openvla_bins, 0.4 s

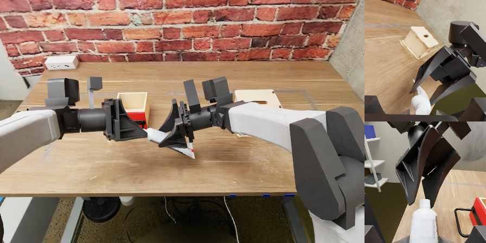R -57 49 616, -97 23 6, -13 -72 68, 43. L -111 34 581, 89 -6 46, 46 6 -88, 42. Camera 608, 0 -70 -72

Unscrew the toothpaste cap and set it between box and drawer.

128 128 128 128 128 128 0 128 128 128 128 128 127 144
